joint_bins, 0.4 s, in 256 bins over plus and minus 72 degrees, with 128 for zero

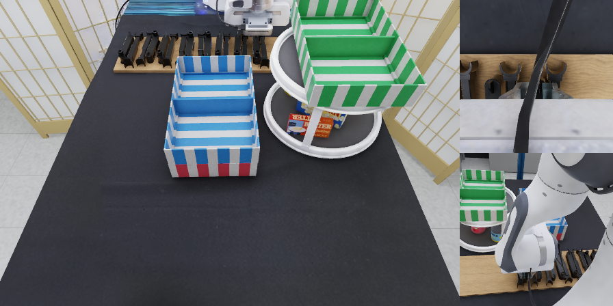R joints 17 8 6 -167 12 165 53, 268 109 55, -18 -1 -98, -4 100 0, 18. Camera 1133 71 566, -59 -3 -81, -5 100 0

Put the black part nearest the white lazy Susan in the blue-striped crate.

128 128 128 128 128 128 128 0
